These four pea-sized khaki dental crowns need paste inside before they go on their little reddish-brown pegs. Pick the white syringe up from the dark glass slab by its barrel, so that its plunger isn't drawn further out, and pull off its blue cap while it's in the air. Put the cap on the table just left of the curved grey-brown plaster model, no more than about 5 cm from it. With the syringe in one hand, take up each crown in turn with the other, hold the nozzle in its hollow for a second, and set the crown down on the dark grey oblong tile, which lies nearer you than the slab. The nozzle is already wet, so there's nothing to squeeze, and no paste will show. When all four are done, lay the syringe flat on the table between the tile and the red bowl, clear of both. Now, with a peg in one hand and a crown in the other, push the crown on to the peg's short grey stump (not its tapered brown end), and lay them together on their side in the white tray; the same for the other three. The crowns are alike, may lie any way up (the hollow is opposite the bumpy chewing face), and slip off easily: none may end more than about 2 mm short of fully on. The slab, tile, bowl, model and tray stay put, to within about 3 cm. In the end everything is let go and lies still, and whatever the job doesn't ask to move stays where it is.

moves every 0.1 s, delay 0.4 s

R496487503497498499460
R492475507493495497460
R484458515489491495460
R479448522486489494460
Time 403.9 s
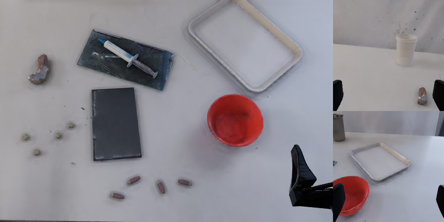C566 R576628295494526596600499506100 L422619295483512598599500517100

R475449531485488492473
R473453538484488491490
R472467538486488492500
R472477535487489493500
R474483533489491494500
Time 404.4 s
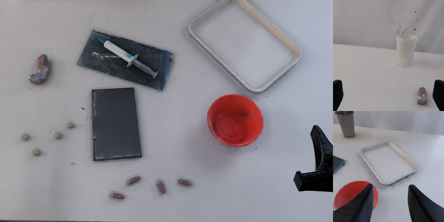C566 R570615300487538592599496515032 L422619295483512598599500517100

R482490522493494495500
R482493522493494495500
R479495526493493494500
R474495532491492493500
R481496523494494495500
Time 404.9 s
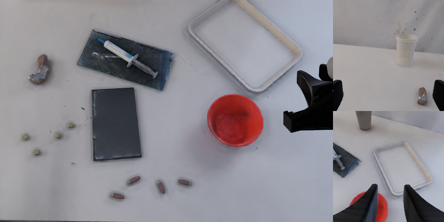C566 R559602314479555580595492531027 L422619295483512598599500517100

R480499522495494494500
R476502525494493494500
R471502531493492493500
R479502522495495495500
R479506520495494495500
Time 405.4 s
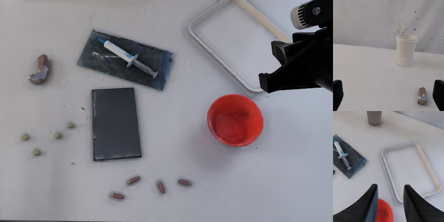C566 R550601325476566571591491539027 L422619295483512598599500517100

R475508522495494494500
R470511527494493493500
R478508519495494495500
R478511518495494495500
R475514518495494495500
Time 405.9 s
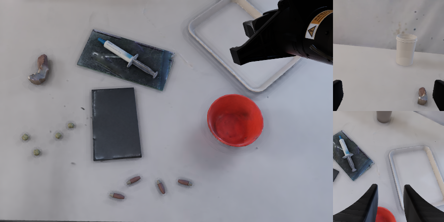C566 R541603334474572564588490547027 L422619295483512598599500517100

R468518521494493494500
R477515515495494495500
R478516514496494495500
R475518515496494495500
R469522517495493494500
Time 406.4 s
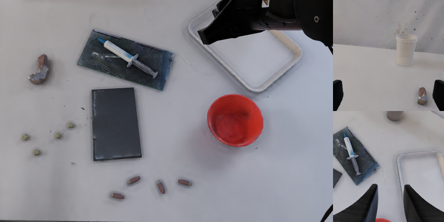C566 R530608343474578556583488554027 L422619295483512598599500517100

R478517512496494495500
R479519510496494495500
R477521511496494495500
R471525513495493494500
R479520508496494495500
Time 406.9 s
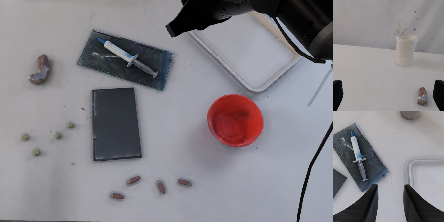C566 R518617350474584547578489562027 L422619295483512598599500517100

R480522505496494495500
R478525505496494495500
R473530507496493494500
R480523503497495495500
R481524502497495495500
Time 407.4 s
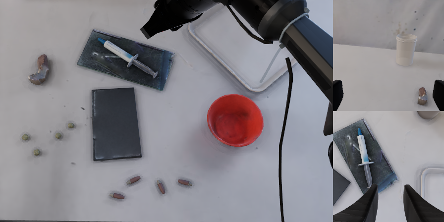C566 R510625353476588541573489567027 L422619295483512598599500517100

R480526503497494495500
R476531504496493495500
R483524502497494495500
R484525498497495495500
R485524497497495496500
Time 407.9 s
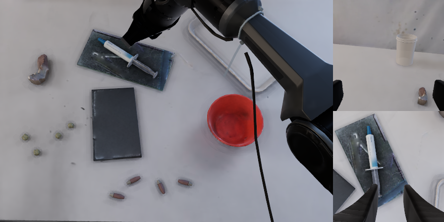C566 R501636355478591535568489572027 L422619295483512598599500517100

R485524498497495496500
R486523498497495496500
R490517498498496496500
R491513497499496497500
R493510498499497497500
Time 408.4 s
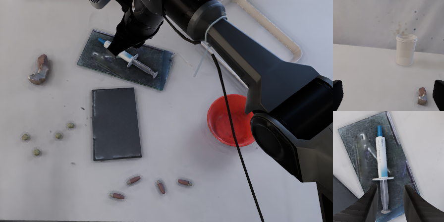C566 R493649356481594528562490577027 L422619295483512598599500517100

R494509499499497498500
R495508499499497498500
R496508499499497498500
R495507498499497498500
R495507498499497498500
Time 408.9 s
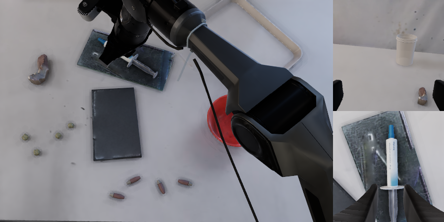C566 R490655355482595525560490580027 L422619295483512598599500517100

R496505498
R497503498
R498501498
R499500498
R499500498
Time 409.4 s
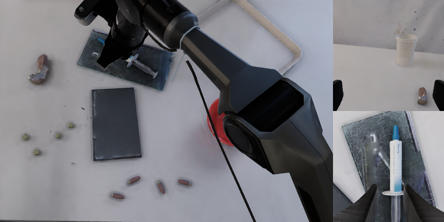C566 R488658355483596523558491581027 L422619295483512598599500517100

hold
hold
hold
hold
hold
hold
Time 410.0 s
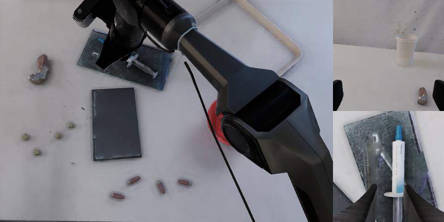C566 R488659354483596523557491582027 L422619295483512598599500517100

R500508507502500499500
R499515512503500498500
R499518514503500498500
R498518513
R497514511
R497511509
R497506507
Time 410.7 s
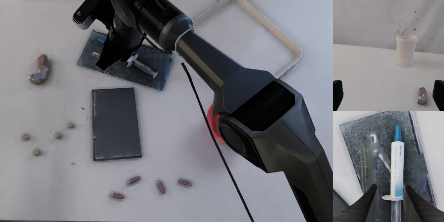C566 R488662356485596523556489582027 L422619295483512598599500517100

R497505506
R497505506
R497506507
R497506507
R498505506
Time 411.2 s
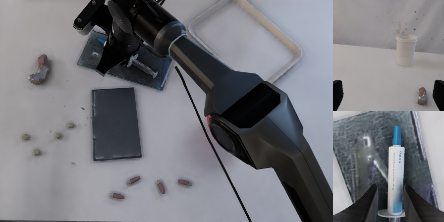C566 R487668358486596523556488582027 L422619295483512598599500517100

R498502505
R499500505
R499500505
R499500504
R499500504
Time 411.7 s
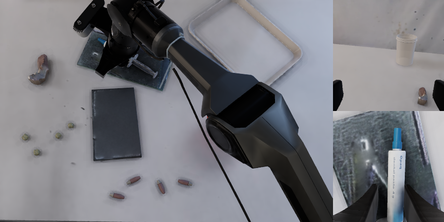C566 R486670359486596524556488582027 L422619295483512598599500517100

R500500504
R500500503
R500501502
hold
hold
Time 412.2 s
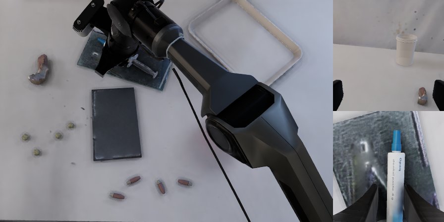C566 R486670359486596524556487582027 L422619295483512598599500517100

hold
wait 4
R501501500500501499493 L503497503496502502460
R501501500500501499493 L507494506492504503460
R501500500500501499476 L512490510486507505460
R500500499500500500479 L516487513483510506460
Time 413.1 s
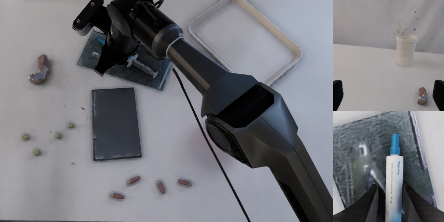C566 R486670360485596525556487582027 L422619295483512598599500517100

R502486495500500500485 L520487516482512506469
R505473491500500500485 L522489518482513506486
R512468490497495502485 L525490521482515506500
R517466491495489504490 L526491522483516506500
R522472492493484507490 L528492523484517506500
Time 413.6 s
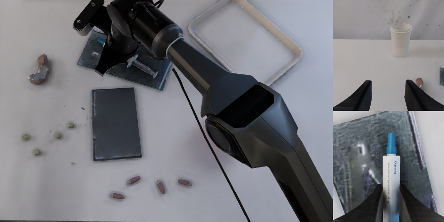C566 R486671360486596526556486582016 L425616298490526596599508509031

R525480491491481509490 L529494524485519505500
R526484489491479512490 L532495525486520504500
R525484488492478514490 L533495526487521503500
R523481487495479517490 L534496526488521502500
R521479487497480519490 L536498526489522502500
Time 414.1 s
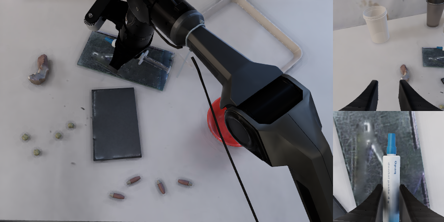C566 R494663356479597515545495589016 L436611308507550586597518482023

R520476487500482521490 L539500526490523502500
R519474489503484522490 L540501526491523501500
R519472491506486523490 L541502526491524500500
R519471493509488524490 L541503526492524499500
R511477497508492518490 L530502516494517499500
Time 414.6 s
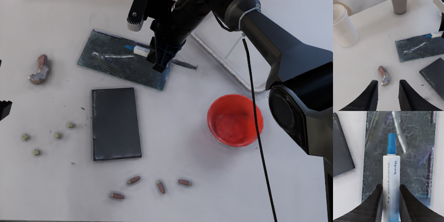C566 R506659351458591497520512597016 L448610319527565571586518452023

R511477499510495517490 L530502515496517498500
R513476500511496518490 L534504517496519497500
R510479500510497515490 L529504514497516497500
R510480502510498513490 L532505514497517496500
R508481500509499512490 L535506516497519496500
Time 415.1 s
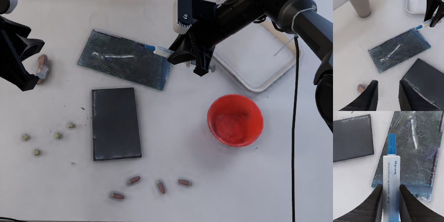C566 R514652348437578495504510599016 L460612329542572555570513430023

R505484500508499510490 L530504512498515496500
R502486501505500506490 L532506512498517495500
R499488502504500504490 L536507514498519494500
R497489501503500503490 L530505511499516495500
R497490501502500503490 L532508509499517494500
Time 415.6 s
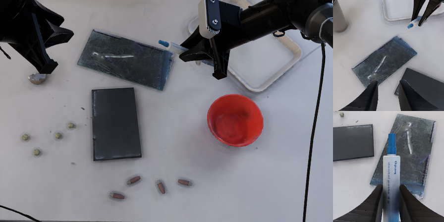C566 R519648347425567501501500600016 L471615336555573542552509415023

R497490501 L536509510500519493500
R498491501 L530507508500516494500
R499494500 L532509508500517493500
R500497500 L535510508501518491500
L530508506501515492500
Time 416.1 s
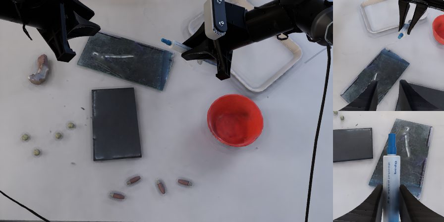C566 R519647348423564503501498600016 L483619343567569527532506405023

L528508503501514492500
L526507502501512493500
L526507502500512493500
L524506501500510494500
L520504499499507495500
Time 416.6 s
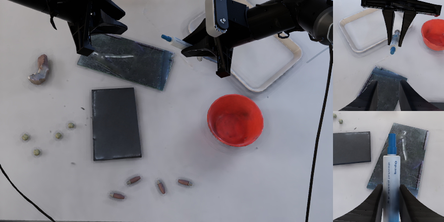C566 R519645348422563504502496600016 L492624347575564514514506401023

L517503498499504496500
L515502497499503497500
L514502498499503497500
L514502499500502498500
L513502499
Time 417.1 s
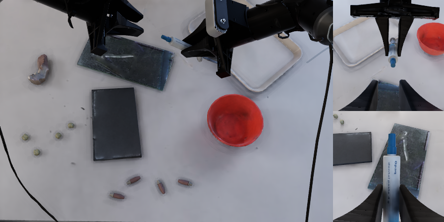C566 R519645348422563503501497600016 L500629349580560506503507400023

L513502500
L510500501
L507499501
L505498501
L505497500
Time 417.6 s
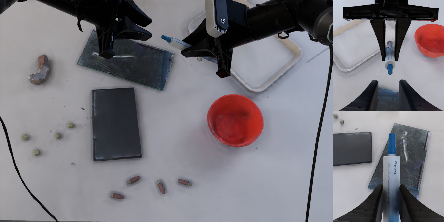C566 R519645348422563503501497600016 L503631349580559504500506400023

L505498500
L505498500
L504498500
L503499500
hold
hold
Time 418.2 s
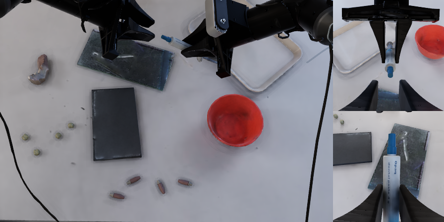C566 R519645348422563503501497600016 L505631349581559504500506400023

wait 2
L507505499
L514509498500500499500
L517512498
L516513499
L510510499
